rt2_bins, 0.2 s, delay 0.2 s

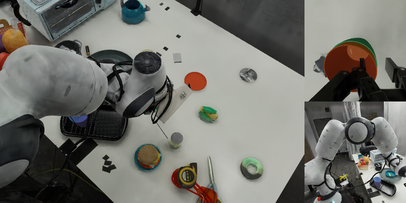R 599 -287 78, 17 -4 -98, -92 34 -17, 38. Camera 192 -431 929, 43 17 -88, 39 -92 1

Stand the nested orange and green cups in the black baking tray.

0 128 128 128 127 128 128 255
